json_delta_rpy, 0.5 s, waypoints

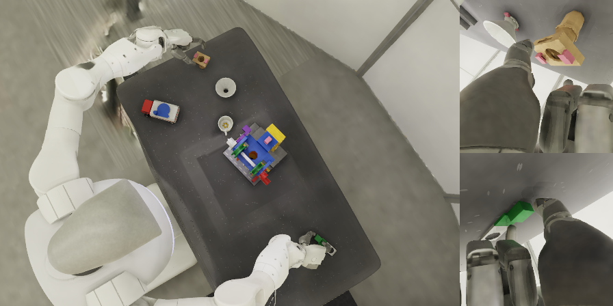R 614 -376 19, 42 12 -90, -30 95 -2, 38, tips -51 -74 197, -47 -119 196, -23 -77 97, -4 -81 91, 15 -88 82. L 562 506 91, 27 -42 -87, 84 54 1, 67, tips -53 60 200, -51 139 199, -21 75 100, -1 76 94, 18 83 84. Camera 385 -87 1322, 8 14 -99, 87 -50 0

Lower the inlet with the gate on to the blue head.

{"right": {"position": {"x": 1.6, "y": -0.1, "z": -4.2}, "rotation": {"roll": 0.0, "pitch": 0.0, "yaw": -0.3}, "grip": 0.42, "thumb": {"thumb_x": 0.0, "thumb_y": -0.2, "thumb_z": -0.1}, "index": {"index_x": 0.2, "index_y": 0.5, "index_z": -0.1}}, "left": {"position": {"x": 6.5, "y": -9.3, "z": -19.5}, "rotation": {"roll": 0.0, "pitch": -0.1, "yaw": 0.0}, "grip": 0.71, "thumb": {"thumb_x": 0.1, "thumb_y": 0.2, "thumb_z": 0.0}, "index": {"index_x": 0.1, "index_y": -0.3, "index_z": 0.0}}}
